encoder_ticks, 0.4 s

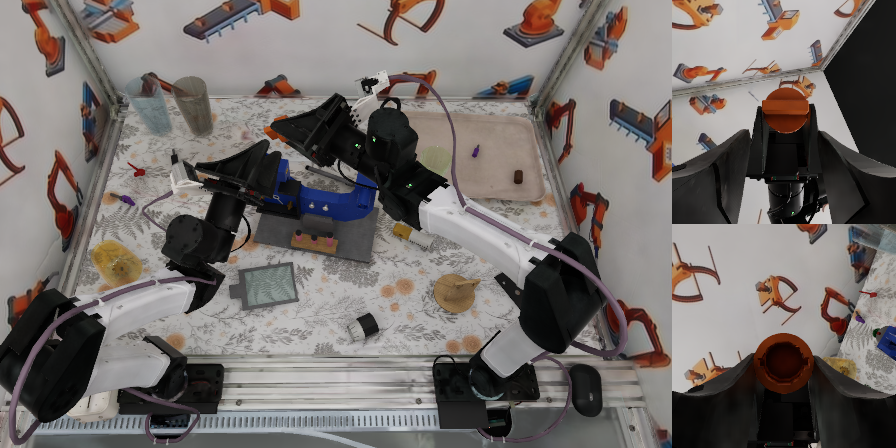R joints 41 90 71 20 -11 67, 343 74 359, 62 78 1, 31 -24 -92, 42. L joints -34 69 23 69 -13 -91, 312 107 338, 88 -29 37, -30 25 92, 54. Camera -172 7 954, 49 -2 -87, -1 -100 2
2516,3073,2854,2273,1927,2812,42,1659,2837,2313,2833,1899,1015,54

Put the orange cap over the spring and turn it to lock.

2516,3073,2854,2273,1927,2812,0,1669,2885,2353,2852,1905,1019,50
